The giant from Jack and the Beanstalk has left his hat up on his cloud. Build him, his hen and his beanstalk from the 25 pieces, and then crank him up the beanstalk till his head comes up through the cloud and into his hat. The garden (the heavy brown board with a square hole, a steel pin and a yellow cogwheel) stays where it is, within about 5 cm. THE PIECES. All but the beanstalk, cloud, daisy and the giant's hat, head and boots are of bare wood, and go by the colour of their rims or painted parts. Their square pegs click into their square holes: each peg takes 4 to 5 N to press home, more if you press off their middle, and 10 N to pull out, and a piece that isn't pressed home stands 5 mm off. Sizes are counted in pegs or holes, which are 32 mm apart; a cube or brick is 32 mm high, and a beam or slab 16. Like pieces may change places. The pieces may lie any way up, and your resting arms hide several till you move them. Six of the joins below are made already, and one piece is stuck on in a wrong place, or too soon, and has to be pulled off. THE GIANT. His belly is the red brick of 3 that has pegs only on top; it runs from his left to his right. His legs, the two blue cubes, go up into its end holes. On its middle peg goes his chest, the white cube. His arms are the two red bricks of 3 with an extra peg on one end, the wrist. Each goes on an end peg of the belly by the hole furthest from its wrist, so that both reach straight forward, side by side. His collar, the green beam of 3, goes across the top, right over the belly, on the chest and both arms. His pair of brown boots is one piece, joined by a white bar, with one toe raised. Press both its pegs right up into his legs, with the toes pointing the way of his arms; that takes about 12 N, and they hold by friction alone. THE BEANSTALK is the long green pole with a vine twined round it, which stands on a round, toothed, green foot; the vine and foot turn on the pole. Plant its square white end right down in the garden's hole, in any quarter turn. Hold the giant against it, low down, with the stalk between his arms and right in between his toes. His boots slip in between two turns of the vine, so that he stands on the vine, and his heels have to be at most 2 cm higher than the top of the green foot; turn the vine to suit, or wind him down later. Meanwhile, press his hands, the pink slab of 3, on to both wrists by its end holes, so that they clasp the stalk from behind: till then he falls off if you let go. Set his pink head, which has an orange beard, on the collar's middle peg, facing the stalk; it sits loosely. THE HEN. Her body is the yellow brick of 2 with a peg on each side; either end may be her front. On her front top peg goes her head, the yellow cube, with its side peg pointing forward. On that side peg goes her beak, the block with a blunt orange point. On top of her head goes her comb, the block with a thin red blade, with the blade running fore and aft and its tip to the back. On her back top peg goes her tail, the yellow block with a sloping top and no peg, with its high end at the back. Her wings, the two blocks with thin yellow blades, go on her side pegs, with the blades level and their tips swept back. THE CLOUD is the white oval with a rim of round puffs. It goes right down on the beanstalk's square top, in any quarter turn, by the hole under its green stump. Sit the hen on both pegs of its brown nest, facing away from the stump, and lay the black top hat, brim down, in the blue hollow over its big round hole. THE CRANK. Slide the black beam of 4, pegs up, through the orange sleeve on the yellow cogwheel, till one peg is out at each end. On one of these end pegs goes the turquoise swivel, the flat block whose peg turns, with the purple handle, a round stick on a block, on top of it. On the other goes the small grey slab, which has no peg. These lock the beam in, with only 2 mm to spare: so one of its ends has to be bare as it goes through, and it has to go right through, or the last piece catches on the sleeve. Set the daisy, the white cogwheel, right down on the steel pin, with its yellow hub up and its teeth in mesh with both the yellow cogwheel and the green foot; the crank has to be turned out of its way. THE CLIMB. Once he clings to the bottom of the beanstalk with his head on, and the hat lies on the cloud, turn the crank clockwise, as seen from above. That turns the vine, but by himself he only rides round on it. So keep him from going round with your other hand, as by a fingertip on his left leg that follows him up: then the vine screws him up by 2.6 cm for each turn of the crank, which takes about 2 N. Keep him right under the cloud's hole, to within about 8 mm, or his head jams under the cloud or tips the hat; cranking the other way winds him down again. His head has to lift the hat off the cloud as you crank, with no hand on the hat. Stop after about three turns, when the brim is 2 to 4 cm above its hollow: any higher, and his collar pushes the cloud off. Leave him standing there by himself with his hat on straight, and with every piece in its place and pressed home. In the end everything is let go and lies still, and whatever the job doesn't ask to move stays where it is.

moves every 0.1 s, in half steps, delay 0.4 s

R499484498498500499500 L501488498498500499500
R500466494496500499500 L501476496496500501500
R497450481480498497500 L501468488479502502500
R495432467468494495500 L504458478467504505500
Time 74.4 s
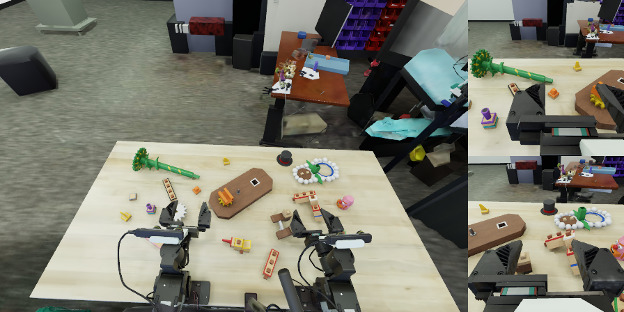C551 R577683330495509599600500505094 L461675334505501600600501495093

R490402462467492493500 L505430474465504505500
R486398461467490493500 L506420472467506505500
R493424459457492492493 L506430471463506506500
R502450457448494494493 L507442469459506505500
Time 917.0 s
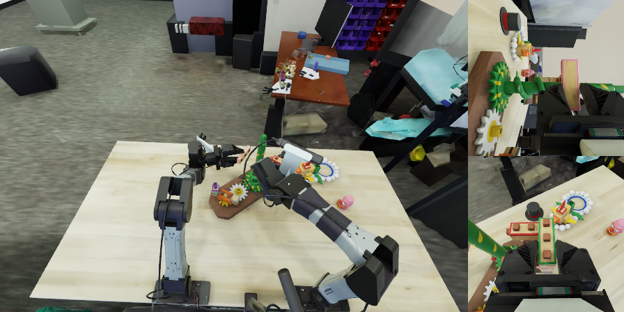C551 R557658360548548574584500446031 L514669388598500522500400501031

R495520503
R497520503
R497520503
R497520503
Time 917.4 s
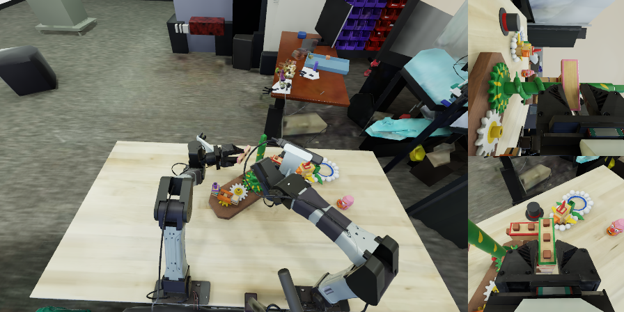C551 R556658360548548574584500446031 L514669388598500522500400500031

R497520503
R497520503
R497518503
R498512501
R498506501
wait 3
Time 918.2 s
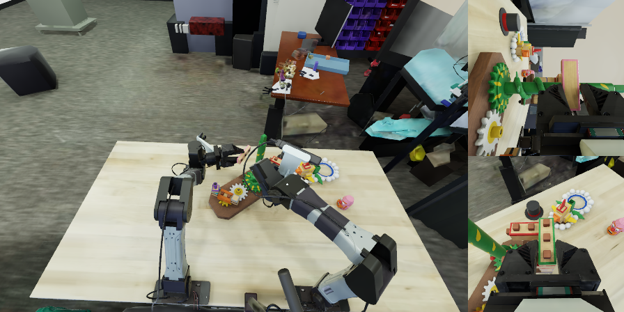C551 R556660360548548573584499446031 L514669388598500522500400500031

hold
hold
R496500501498498499490
R491500504
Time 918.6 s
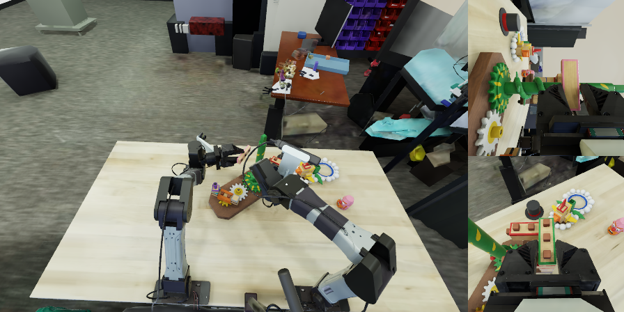C551 R556661361548548573584499446031 L514669388598500522500400500031

R486500506497498497490
R481500509
R476492512
R473482513
R473474513
R473474515
R477478514
R480482513
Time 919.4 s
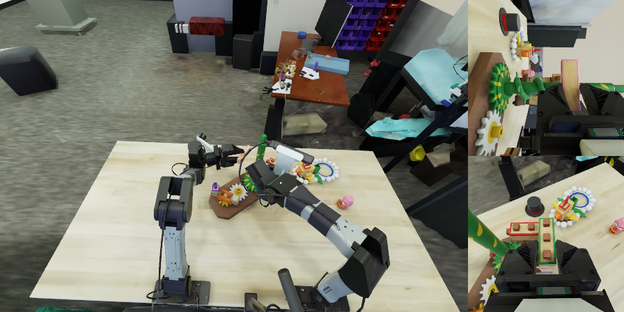C551 R553664362548549572584496447031 L514669388598500522500400500031

R483482510
R483482510
R483480510
R485478510504502501490
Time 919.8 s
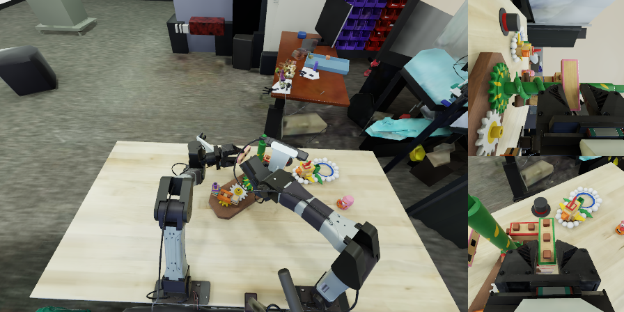C551 R549663365547550573585498447031 L514669388598500522500400500031

R485478508
R490480506
R488482505505502504490
R488486505505502504490
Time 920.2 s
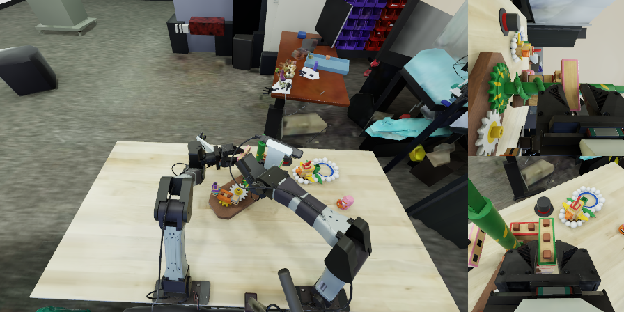C551 R546663367547550573585497447031 L514669388598500522500400500031

R488488505505500504490
R488490505505500504490
R490492506505500505490
R488492505505500505490
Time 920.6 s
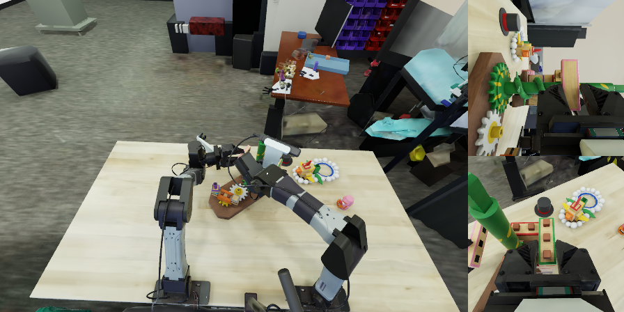C551 R545663368548550572584496447031 L514669388598500522500400500031

R488490505505500505490
R490490506505500505490
R490492506505500505490
R488492505505500505490
R488492505505500505490
R490492506505500505490
R490492506505500505490
R488492505505500505490
R488492505505500505490
R488492505505500505490
R488492505505500505490
R490492506505500505490
R490492506505500505490
R490492506505500505490
R490492506505500505490
R490492506505500505490
R490492506505500505490
R490492506505500505490
R493492504505500505490
R493492504505502505490
R493494504505502505490
R493494504503500505490
R495496503
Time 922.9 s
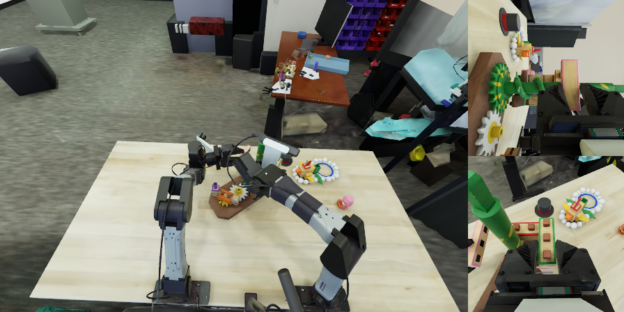C551 R545662368548549572584495447031 L514669388598500522500400500031

R495496503503500505490
R497496503
R500496500503500505490
R505494497503500505490
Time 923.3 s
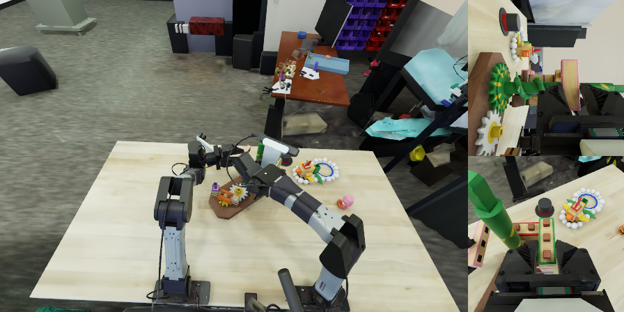C551 R544662368549549572584496446031 L514669388598500522500400500031

R510494493504500507490
R517492490504500507490
R525492484504500507490
R532488482504498509490
R538486477502498507490
R541484474500498506490
R538486475
R539490473
R539494473493496496490
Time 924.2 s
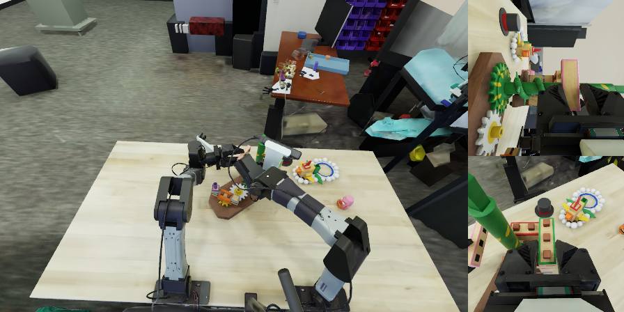C551 R545663367548548573584499446031 L514669388598500522500400500031

R541498472493496494490
R541494472493498494490
R541492472493498494490
R541490474493498494490
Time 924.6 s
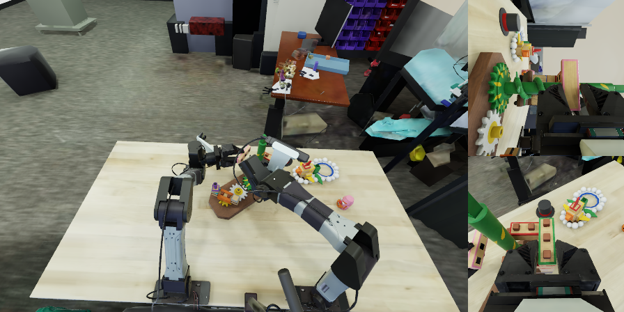C551 R547661365546548575584504446031 L514669388598500522500400500031

R539494473491498493490
R536496477491498493490
R531498480491498493490
R529498479491498493490
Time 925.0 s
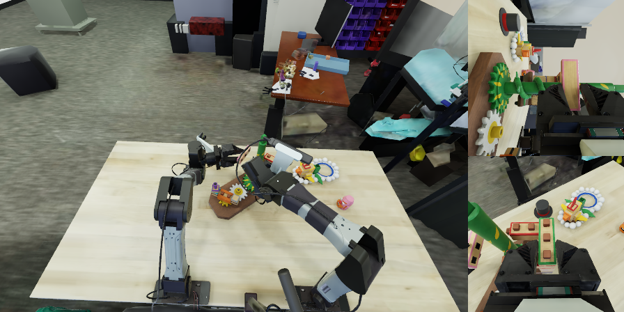C551 R550661364546548575584504446031 L514669388598500522500400500031

R529498479491498493490
R529498479491498493490
R529498479491498493490
R529498479491498493490
R526498480493498494490
R519500485495498495490
R508502492
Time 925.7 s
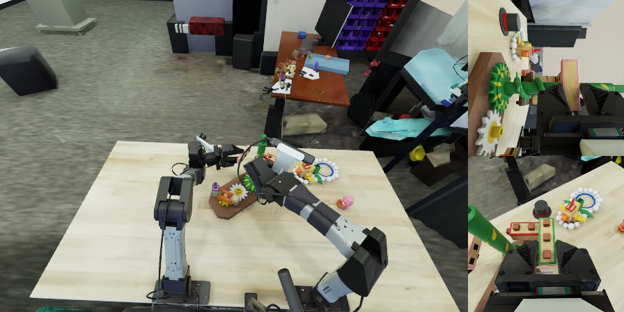C551 R551660364546548575584504446031 L514669388598500522500400500031

R501506496
R501508498
R501508498
R501508498
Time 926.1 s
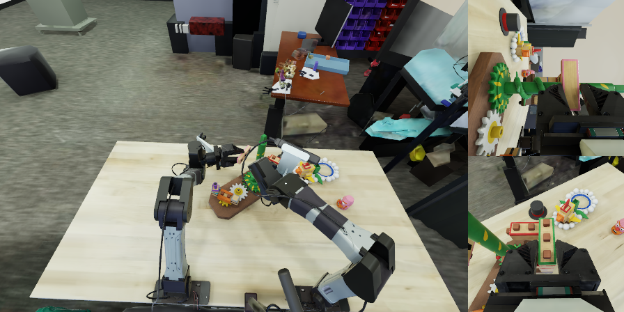C551 R554659361546549574584502446031 L514669388598500522500400500031

R500506500
R500504500
R500504500
R500504500
R498504499
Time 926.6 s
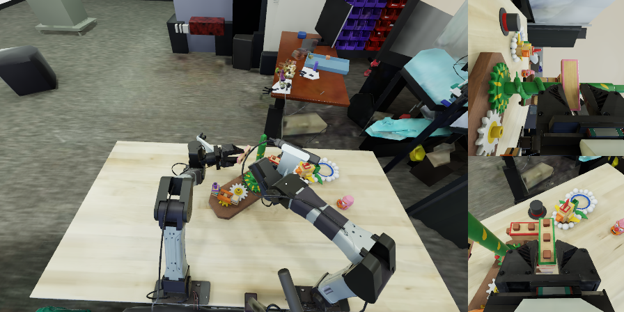C551 R554660361546549574585501447031 L514669388598500522500400500031

R500504500
R500504500
R500504500
R500504500
R498504499
R500504500
R500504500
R500504500
R495502503
R492502506
R487502509496502499490
R482502512
R474500520
R468502524
R466504526
R464502523500504500490
R465502521
R467504520
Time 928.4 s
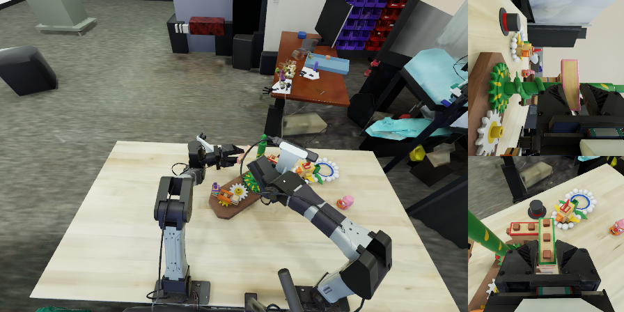C551 R553659362547549573584499446031 L514669388598500522500400500031

R472504517
R476504518504502499490
R474502518
R479500515
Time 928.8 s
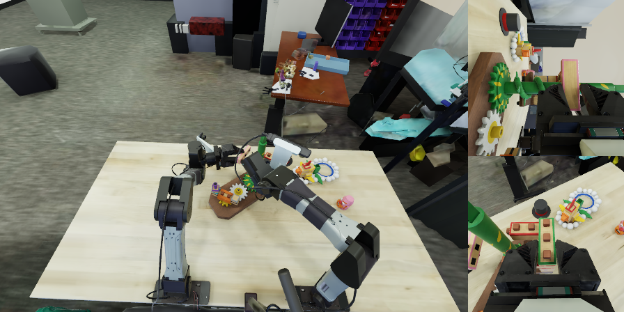C551 R549659365547550573584499446031 L514669388598500522500400500031

R481502515
R481506515
R482506514
R484506514
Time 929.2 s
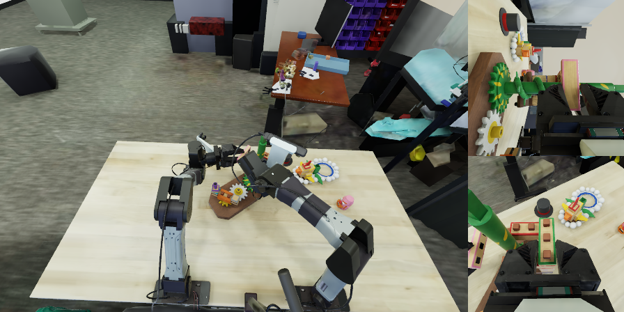C551 R547660366547551573584499446031 L514669388598500522500400500031

R484504512
R484504512
R487504511
R487506511
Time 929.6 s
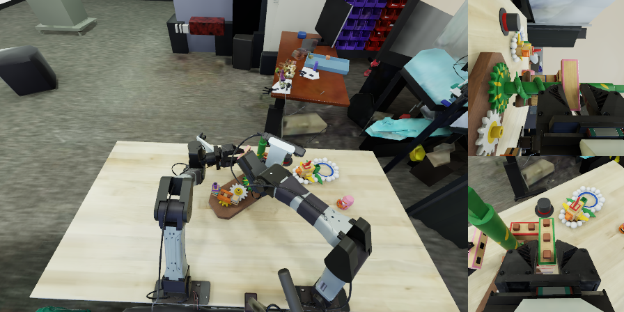C551 R546661367547551572584499446031 L514669388598500522500400500031

R487506511
R487506511
R487506509
R487506509
R489506509
R489506509
R487506509
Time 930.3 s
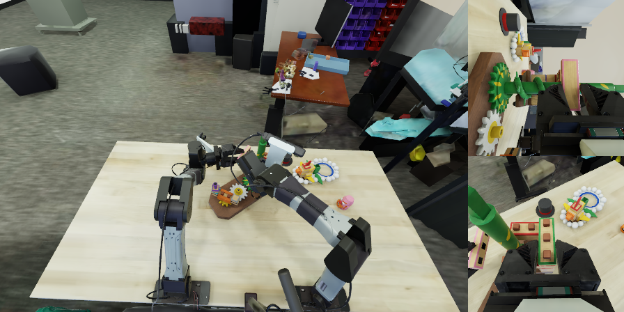C551 R546661367546550573584500446031 L514669388598500522500400500031

R487506509
R489506509
R489506509
R487506509
R487506509
R489506509
R487506509
R487506509
R489506509
R489506509
R487506509
R487506509
R489506509
R489506509
R489506509
R487506509
R492506506
R497504503
R507500498
R512498493502500501490
R522498488
R530490481
R532488476
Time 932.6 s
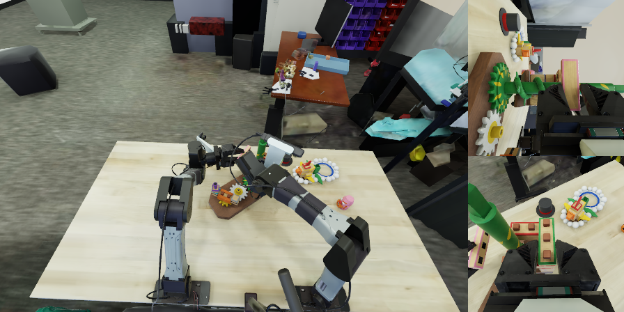C551 R545662368547550573584500446031 L514669388598500522500400500031

R534486476
R525486484
R520488489
R517490490
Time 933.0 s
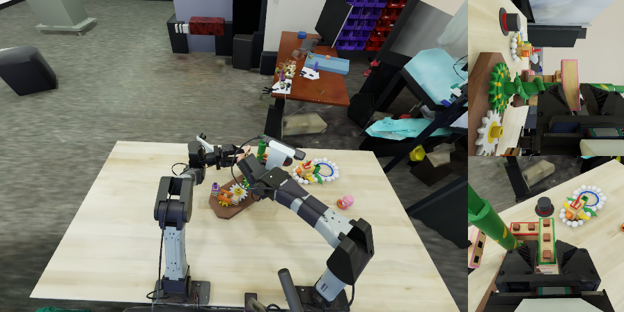C551 R547663366547550573584500446031 L514669388598500522500400500031

R518494488
R518492488
R518490488
R516490488501500502490
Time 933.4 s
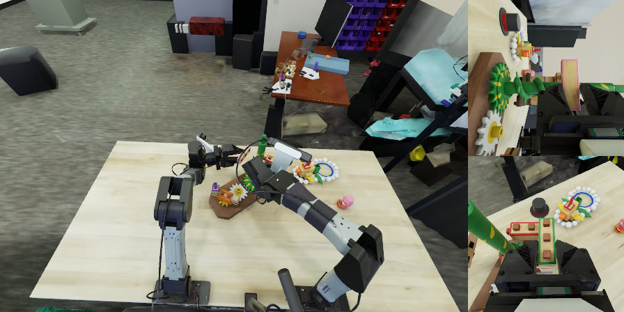C551 R551662363547550573584500446031 L514669388598500522500400500031

R513490491
R508492494
R507494496
R507496496
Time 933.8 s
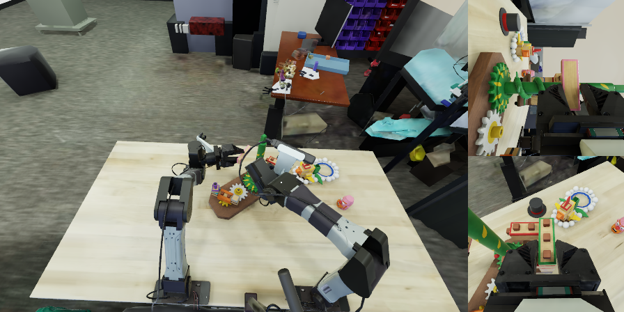C551 R553662362547549573584499446031 L514669388598500522500400500031

R505496495
R505494495
R505494495
R505494495
R505494495
R505494495
R505494495
R505494497
R502496499
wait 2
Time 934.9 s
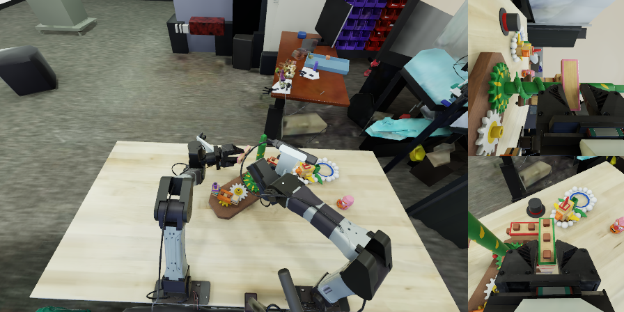C551 R554662361547549573584499446031 L514669388598500522500400500031

hold
hold
R495502503
R492502506
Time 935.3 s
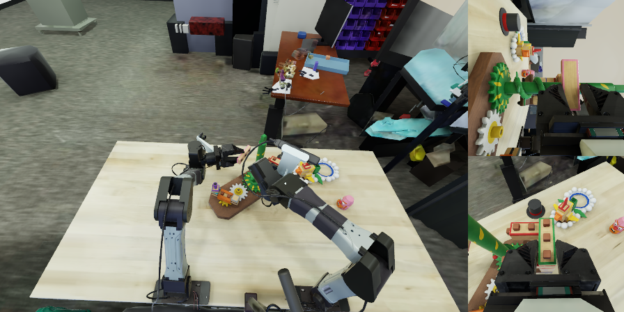C551 R555661361547549573584500446031 L514669388598500522500400500031

R487502509
R482502512499500498490
R476502518
R473502523
R468504524
R467506522
R467504520
R470502519
R472502519
R472500519
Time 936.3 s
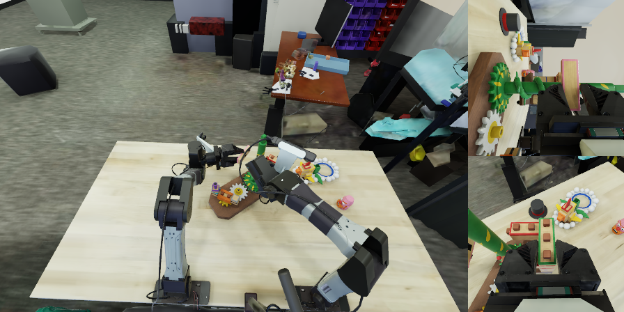C551 R552660363547550573584500446031 L514669388598500522500400500031

R479502515
R480502513
R480502513
R477500516502502499490
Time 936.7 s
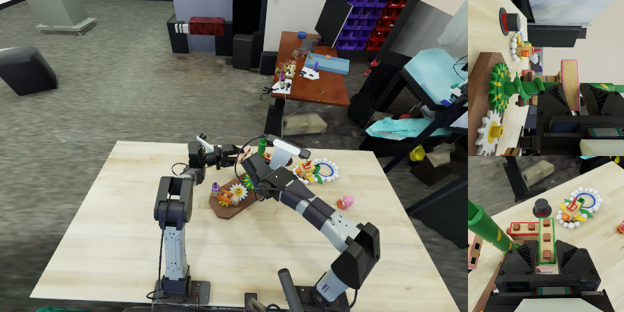C551 R549660365546550573584500446031 L514669388598500522500400500031

R479504515
R482508512
R485510510
R487512511
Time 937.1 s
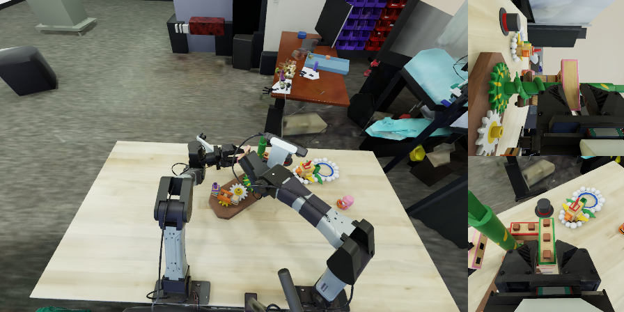C551 R547660367546551573584500447031 L514669388598500522500400500031

R487510511
R487510511
R487510511
R485510510
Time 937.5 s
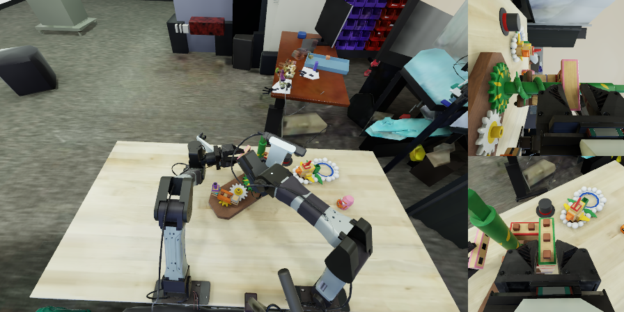C551 R546660367546551573584500446031 L514669388598500522500400500031

R485510510
R487508509
R492502506
R492498506
R492498506
R492498506
R492498506
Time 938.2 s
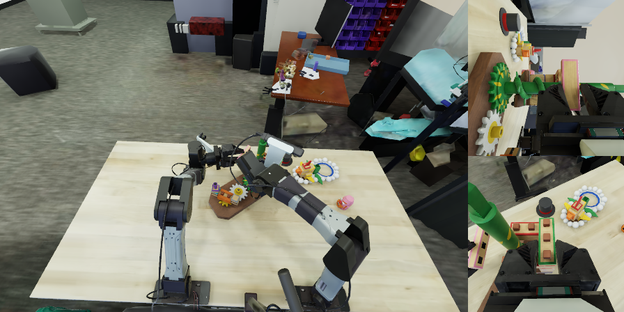C551 R545662368546551573584500446031 L514669388598500522500400500031

R492498506
R492498506
R495498505
hold
R502496501
R502496501
R502496501
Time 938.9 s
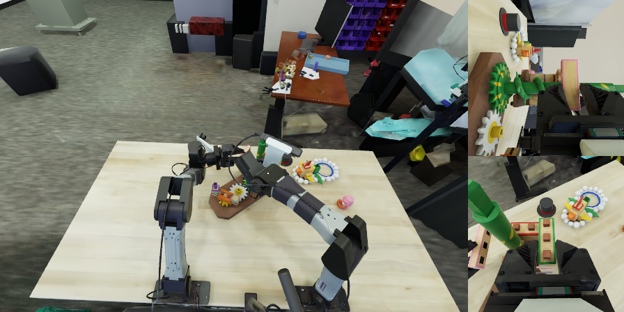C551 R544662368547550573584500446031 L514669388598500522500400500031

R502496501
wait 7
L504498499
L509498496
L515498492
L518498488
L520494489
L517486490504500501490
L515480492506500502490
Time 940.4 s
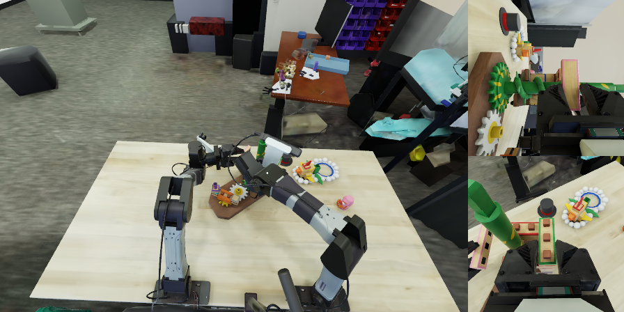C551 R544662368547550573584500446031 L514669387598500522500400500031

L513476491508500500490
L508474494508498500490
L505472495508498500490
L501470496508498500490
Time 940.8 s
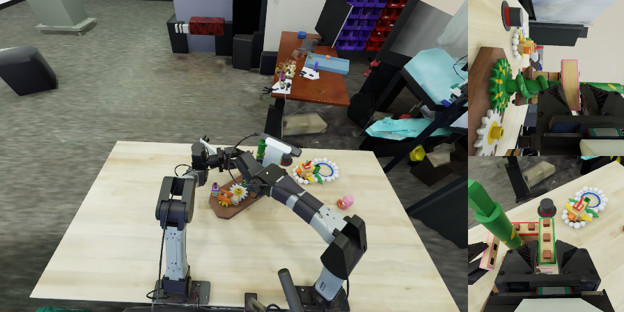C551 R544662368547550573584500446031 L517671386598501520501400503031

L501468496508498500490
L501468496508500500490
L501468496510500501490
L501466496511500499490
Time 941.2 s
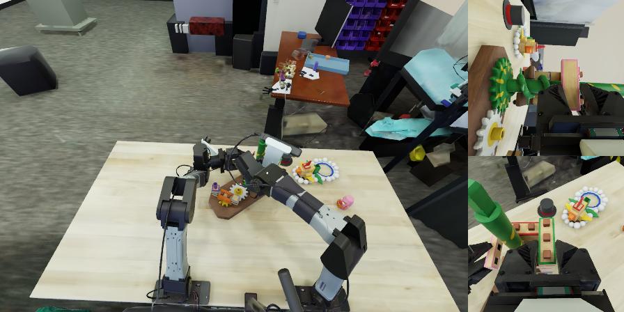C551 R544662368547549573584500446031 L519672385598502520501400503031

L501466496511500499490
L501464496511500499490
L501464496511500499490
L501464496511500499490
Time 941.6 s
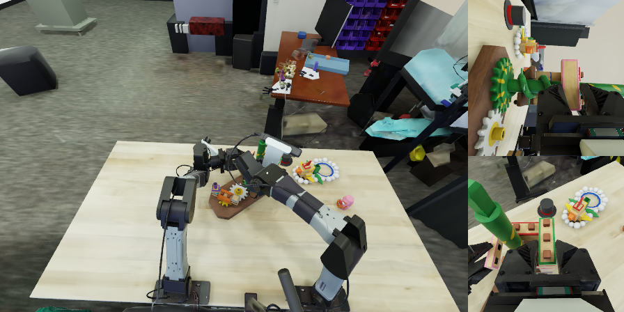C551 R544662368547549573584500446031 L519673385598502520501400504031

L501464496511498499490
L501464496511498499490
L501466496511500499490
L501466496509500498490
L499468496509500498490
L501468496509500498490
L499468496509500498490
L501468496509500498490
L501468496509500498490
L499468496509500498490
L499468496509500498490
L501468496509500498490
L501468496509500498490
L501468496509500498490
L504468495509500498490
L504468493509498498490
L509470490509498498490
L514474487507498498490
L513478489
L511480491
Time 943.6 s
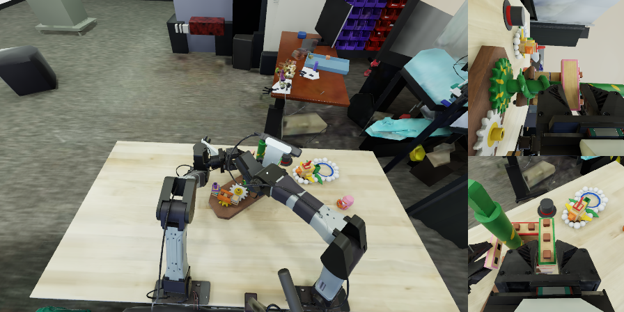C551 R544662369547549573584500446031 L519672385598502521501400503031

L508480494
L503480497
L501478498
L501478498
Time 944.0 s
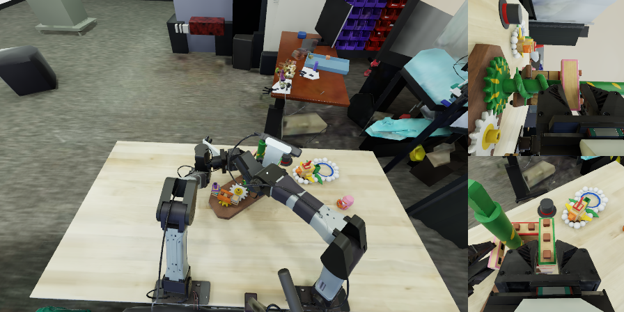C551 R544662369547549573584500446031 L521671383598501520501400502031

L501478498
L499478498
L499480496
L501480496
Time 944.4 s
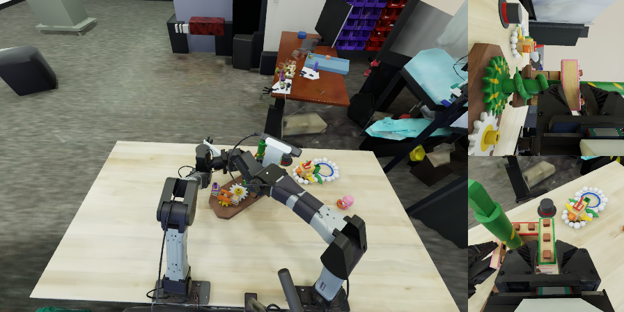C551 R544662369547549573584500446031 L522671383598501521501400502031

L499480496
L501478498
L501480498
L501478498
L501478498
L501478498
L501478498
L501480498
L501480498
L501486498
L500494500
L500496500
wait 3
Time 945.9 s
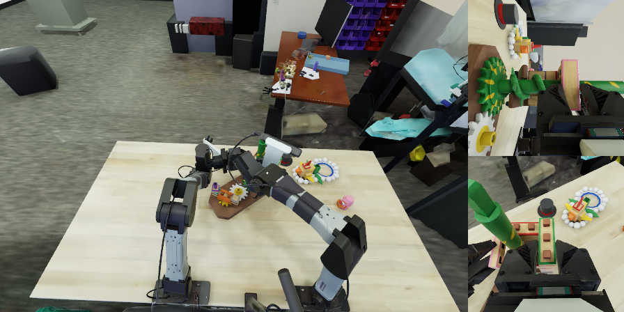C551 R544662369547549573584500446031 L522669383598501521501400500031

hold
hold
hold
L501498498
L503498497
L503498497
L505498497
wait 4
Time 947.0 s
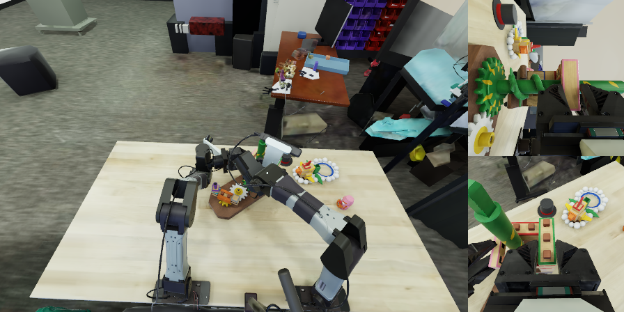C551 R544662369547549573584500446031 L522668383598500521500400499031

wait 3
L501502498
L502500499500502500490
L505500497
L507500498
L507500496
L509498496500504500490
L510498494
L510500494
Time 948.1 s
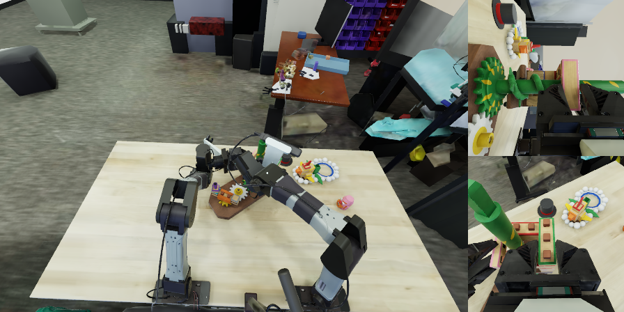C551 R544662369547549573584500446031 L523668382598500521500400499031

L512500493
L510498493
L510500494
L510500494
L510500494
L510498494
L510500494
L510500494
L510500494
L508500494
L507500496
L507500496
L505500497
hold
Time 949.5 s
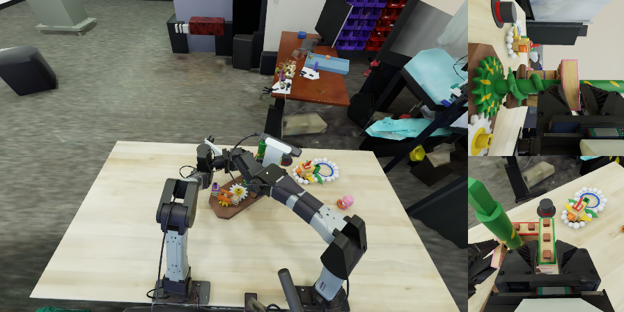C551 R544662368547549573584500446031 L523668382598500521500400500031

hold
R481500507504498509490 L515500483502506501490
R465498513506496516490 L531500469503508503490
R447496520509492526490 L537500456501516502490
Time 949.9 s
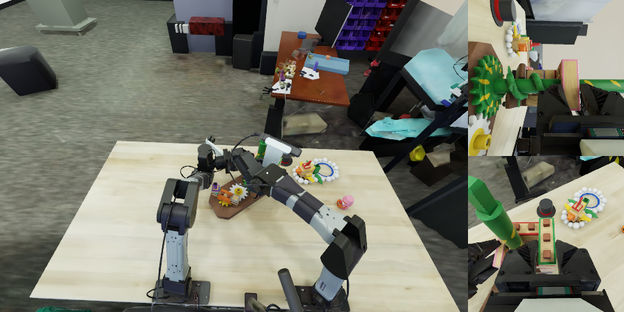C551 R545662368548549573584499446031 L524668381598500520500400500031

R432494527513490535490 L540500445501522502490
R419492531516488540490 L544502438502530501490
R410490533517486544490 L549502431500534500490
R402488537518484549490 L552502425500536500490
R396486537519484551490 L554502420500538500490
R391486540520482553490 L555502416500540500490
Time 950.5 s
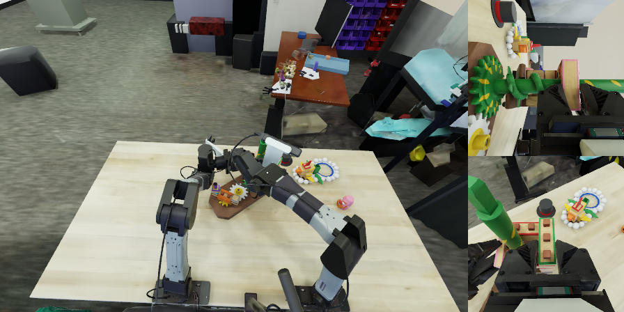C551 R545661368548549573584499446031 L524668381598501522501400500031

R391486540520482553490 L555502416500540500490
R387482539522482554490 L558502412500542500490
R383482538522482554490 L562502411500542500490
R379480539522480556490 L566502406500544500490
R379480539524480556490 L566502406500544500490
R379480539522480554490 L565502408500544500490
R379480539522480554490 L565502408500544500490
